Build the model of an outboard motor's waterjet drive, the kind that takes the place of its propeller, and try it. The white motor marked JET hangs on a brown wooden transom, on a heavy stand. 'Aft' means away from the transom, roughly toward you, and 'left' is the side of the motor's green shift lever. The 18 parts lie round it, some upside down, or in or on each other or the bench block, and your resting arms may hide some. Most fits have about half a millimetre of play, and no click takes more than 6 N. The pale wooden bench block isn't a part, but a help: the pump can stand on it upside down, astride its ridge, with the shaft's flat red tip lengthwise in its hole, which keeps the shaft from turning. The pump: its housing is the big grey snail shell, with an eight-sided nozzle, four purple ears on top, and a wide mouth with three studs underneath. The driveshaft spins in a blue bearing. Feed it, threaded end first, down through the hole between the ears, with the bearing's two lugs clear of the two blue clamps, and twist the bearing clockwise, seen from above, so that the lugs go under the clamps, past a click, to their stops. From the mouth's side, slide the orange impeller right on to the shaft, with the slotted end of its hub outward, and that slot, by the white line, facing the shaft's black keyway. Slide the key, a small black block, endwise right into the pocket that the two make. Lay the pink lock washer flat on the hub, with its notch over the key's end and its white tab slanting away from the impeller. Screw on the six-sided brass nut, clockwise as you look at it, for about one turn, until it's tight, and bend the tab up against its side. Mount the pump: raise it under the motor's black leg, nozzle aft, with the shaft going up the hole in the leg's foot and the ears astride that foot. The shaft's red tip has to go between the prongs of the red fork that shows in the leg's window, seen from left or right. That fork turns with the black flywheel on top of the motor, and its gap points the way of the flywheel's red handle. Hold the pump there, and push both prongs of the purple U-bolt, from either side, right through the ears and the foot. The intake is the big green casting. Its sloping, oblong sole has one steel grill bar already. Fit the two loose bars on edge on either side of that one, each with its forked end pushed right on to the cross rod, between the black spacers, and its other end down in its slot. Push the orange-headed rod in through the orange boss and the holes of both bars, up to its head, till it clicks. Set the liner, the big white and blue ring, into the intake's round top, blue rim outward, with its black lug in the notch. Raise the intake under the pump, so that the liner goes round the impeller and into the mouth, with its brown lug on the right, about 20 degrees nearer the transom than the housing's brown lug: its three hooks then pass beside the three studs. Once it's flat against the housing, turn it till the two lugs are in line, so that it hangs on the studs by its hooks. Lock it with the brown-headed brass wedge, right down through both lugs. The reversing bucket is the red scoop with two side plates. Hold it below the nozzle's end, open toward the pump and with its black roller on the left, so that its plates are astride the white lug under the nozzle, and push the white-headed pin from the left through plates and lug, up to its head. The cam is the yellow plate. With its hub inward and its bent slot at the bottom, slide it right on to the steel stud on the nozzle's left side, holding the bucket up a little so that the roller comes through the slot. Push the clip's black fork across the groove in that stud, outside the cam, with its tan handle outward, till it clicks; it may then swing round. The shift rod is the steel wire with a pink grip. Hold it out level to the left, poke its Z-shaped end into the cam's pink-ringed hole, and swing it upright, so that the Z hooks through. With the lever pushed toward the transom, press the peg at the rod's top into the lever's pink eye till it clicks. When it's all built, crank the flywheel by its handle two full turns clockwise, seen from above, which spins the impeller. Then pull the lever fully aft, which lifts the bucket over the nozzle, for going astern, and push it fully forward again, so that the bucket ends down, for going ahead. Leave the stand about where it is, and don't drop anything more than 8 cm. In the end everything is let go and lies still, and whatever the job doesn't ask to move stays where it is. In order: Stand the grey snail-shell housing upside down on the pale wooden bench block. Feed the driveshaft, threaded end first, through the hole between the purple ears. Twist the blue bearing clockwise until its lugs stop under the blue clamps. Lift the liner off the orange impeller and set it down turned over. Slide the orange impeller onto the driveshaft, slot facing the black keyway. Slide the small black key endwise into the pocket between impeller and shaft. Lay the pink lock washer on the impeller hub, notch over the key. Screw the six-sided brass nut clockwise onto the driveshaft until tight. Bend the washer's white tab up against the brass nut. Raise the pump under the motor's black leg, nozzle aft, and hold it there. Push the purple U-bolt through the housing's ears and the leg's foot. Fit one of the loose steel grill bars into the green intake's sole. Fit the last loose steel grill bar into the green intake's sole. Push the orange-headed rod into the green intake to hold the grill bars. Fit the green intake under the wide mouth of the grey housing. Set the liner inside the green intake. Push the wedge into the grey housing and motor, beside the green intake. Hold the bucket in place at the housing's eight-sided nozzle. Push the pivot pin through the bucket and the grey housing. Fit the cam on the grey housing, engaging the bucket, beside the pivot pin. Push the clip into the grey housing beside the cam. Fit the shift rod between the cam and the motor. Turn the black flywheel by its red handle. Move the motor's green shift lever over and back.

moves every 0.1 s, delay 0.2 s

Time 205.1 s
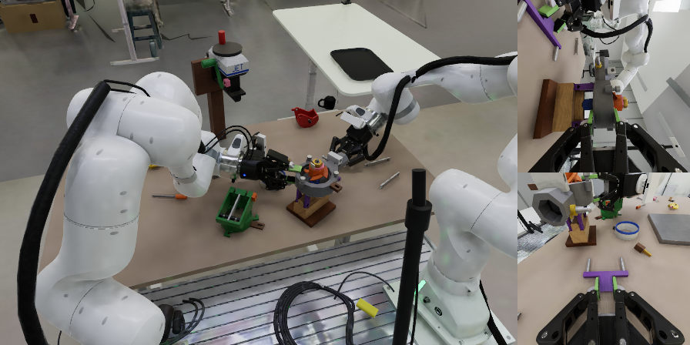C542 R557710490434551444435500576028e663611447 L527680448597500475500400500041e444594383

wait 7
R500496500 L500497500
R500493500 L500494500
R496482502 L500486500
R493474503499501500490 L500477500
R483466508500502500490 L500468501
R475465511500502500490 L500467502
R473469512500502500490 L499473502
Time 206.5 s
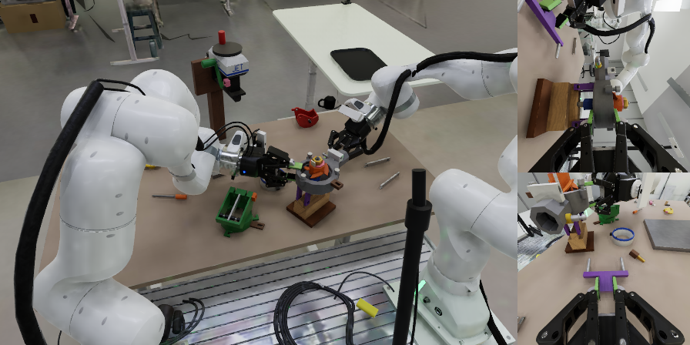C542 R554703492433551445436500577028e662610446 L527676448597501475500400500041e443592380

R475474511499502500490 L498477502
R479478510499502500490e494500504 L497480501
R479477510500502500490e495501504 L488481501
R477476511500502500490 L480483501
